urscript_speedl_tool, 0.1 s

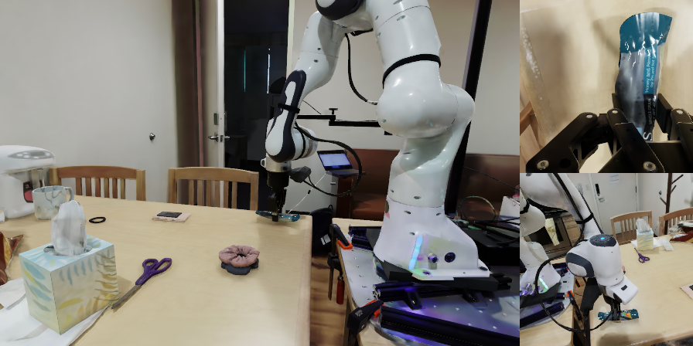R 69 363 927, 0 100 -1, -37 0 -93, 36. Camera 387, 0 22 98, 100 -2 0

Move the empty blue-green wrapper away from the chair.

speedl(in_tool([0.002, 0.000, 0.024, 0.00, 0.00, 0.00]), a=5)
rq_move(254)
